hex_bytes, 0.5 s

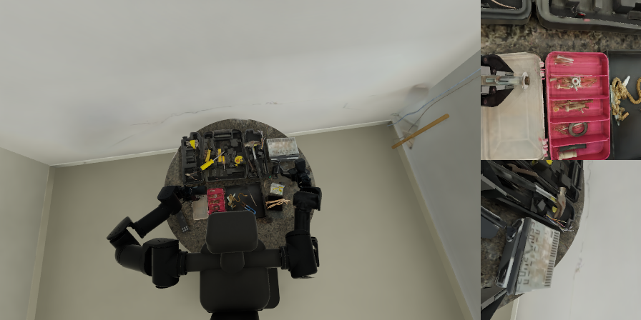R 265 1243 402, -27 59 76, 94 0 34, 107. L -280 1354 232, 28 96 2, 7 0 -100, 12. Camera 1400, -1 95 33, 100 1 0

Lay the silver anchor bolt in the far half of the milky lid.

8008008008008008000007AF80689D800800800FFF
